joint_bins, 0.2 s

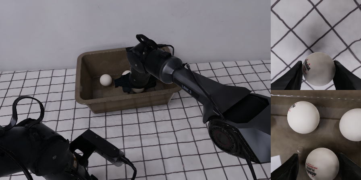R joints 35 152 -139 -12 58 28, 522 20 26, 40 9 -91, 20 -98 0, 49. L joints -37 88 -38 -1 35 1, 207 147 42, 10 -6 -99, -60 -80 -2, 39. Camera 19 16 544, 69 1 -73, -2 -100 -4

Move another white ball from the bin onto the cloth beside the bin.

128 127 128 128 128 128 104 128 132 130 128 122 128 85
